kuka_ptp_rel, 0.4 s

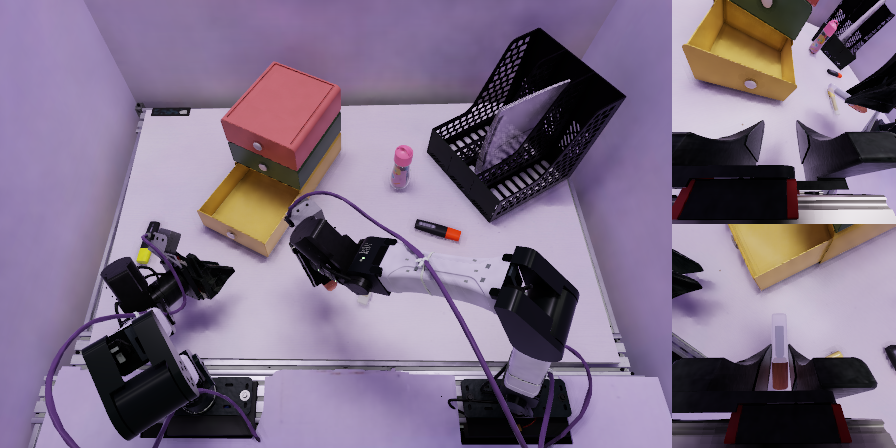R joints 63 102 73 -18 17 19, 241 87 113, 56 44 -70, 62 -79 -1, 25. L joints 34 69 9 25 68 3, 248 284 80, 78 -59 -22, -43 -76 49, 50. Camera -171 25 972, 50 2 -86, 1 -100 -1

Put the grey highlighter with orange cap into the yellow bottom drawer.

R: PTP_REL {A1 -5.69, A2 17.35, A3 27.63, A4 -2.05, A5 -19.81, A6 -18.77}
R: GRIP(0.0)
L: PTP_REL {A1 0.02, A2 0.02, A3 0.07, A4 -0.07, A5 0.03, A6 -0.03}
L: GRIP(50.3)
